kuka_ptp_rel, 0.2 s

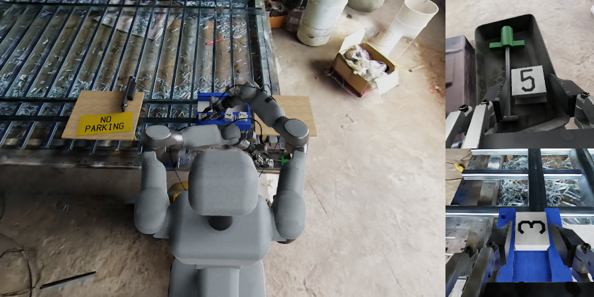R joints 24 75 -69 42 61 -8 -64, 637 102 151, -3 77 -64, 100 3 -1, 48. L joints -16 -79 72 -77 -60 20 31, 430 -256 42, -10 -71 -70, -99 14 0, 51. Camera -197 8 1206, 51 -1 -86, 2 -100 3

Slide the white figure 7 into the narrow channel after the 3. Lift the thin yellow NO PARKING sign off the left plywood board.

R: PTP_REL {A1 0.28, A2 -0.22, A3 0.09, A4 0.32, A5 0.06, A6 -0.33, A7 -0.11}
R: GRIP(48.8)
L: PTP_REL {A1 -1.45, A2 3.02, A3 -1.04, A4 -3.47, A5 -1.24, A6 1.53, A7 -0.53}
